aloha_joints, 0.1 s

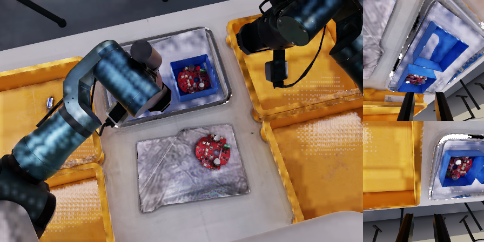R joints -49 -42 13 -100 -42 87 121, 462 -216 187, 37 14 -92, -4 99 13, 27. L joints -64 36 -43 -101 40 83 -91, 419 45 163, 33 -19 -93, 85 50 19, 27. Camera 63 67 875, 34 -9 -94, -26 -97 0
[-1.110, 0.632, -0.749, -1.755, 0.699, 1.447, -1.582, 0.57, -0.848, -0.734, 0.225, -1.745, -0.738, 1.523, 2.118, 0.55]

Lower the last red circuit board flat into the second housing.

[-1.180, 0.576, -0.879, -1.761, 0.706, 1.432, -1.394, 0.58, -0.848, -0.734, 0.225, -1.745, -0.738, 1.523, 2.118, 0.58]
